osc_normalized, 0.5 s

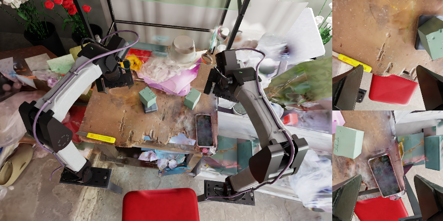R 358 -227 205, 51 -14 -85, -24 -97 2, 87. L 336 207 212, 37 16 -91, 37 -93 -1, 87. Camera -94 -31 864, 47 3 -88, 11 -99 2

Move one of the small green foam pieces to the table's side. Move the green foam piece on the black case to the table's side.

[0.212, 0.315, -0.268, -0.026, -0.053, -0.165, -1.00, 0.169, -0.348, -0.228, -0.010, 0.018, 0.275, -1.00]
